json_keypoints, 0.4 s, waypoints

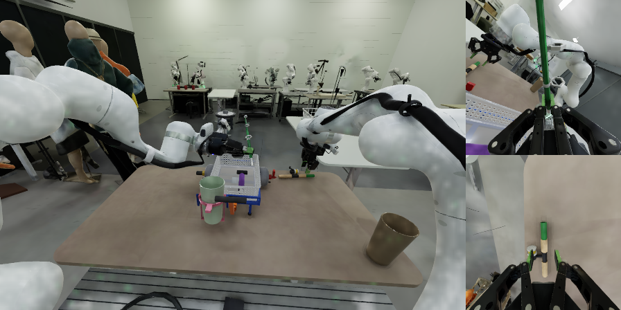R 722 -388 66, 12 3 -99, -98 -13 -13, 48. L 489 -65 274, -28 -96 1, -63 19 75, 12. Camera -102 -27 571, 88 4 -47, 6 -100 1
{"right": {"points": [707.0, -392.2, 185.0, 755.3, -383.7, 70.3, 688.1, -392.4, 61.7]}, "left": {"points": [522.0, 50.2, 273.0, 478.9, -62.2, 286.0, 499.0, -68.1, 261.9]}}

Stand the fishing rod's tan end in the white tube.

{"right": {"points": [713.7, -391.2, 137.5, 761.7, -383.4, 22.6, 694.8, -392.0, 14.2]}, "left": {"points": [522.0, 50.1, 273.0, 482.5, -63.3, 281.6, 495.3, -67.1, 266.3]}}
